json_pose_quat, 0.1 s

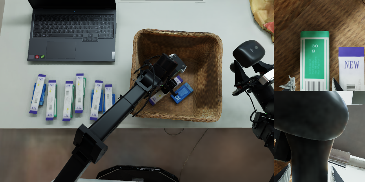R 496 -295 224, 81 57 17, 58 -82 0, 46. L 487 -72 24, 36 -30 -88, -73 -68 -7, 44. Camera 214 24 914, 23 1 -97, 6 -100 0
{"right": {"position": [0.496, -0.295, 0.224], "rotation": [0.231, -0.614, -0.195, -0.729], "gripper": 0.046}, "left": {"position": [0.487, -0.072, 0.024], "rotation": [0.067, 0.886, -0.397, 0.232], "gripper": 0.044}}

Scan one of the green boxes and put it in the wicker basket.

{"right": {"gripper": 0.001}, "left": {"position": [0.483, -0.072, 0.040], "rotation": [0.064, 0.887, -0.393, 0.235], "gripper": 0.045}}
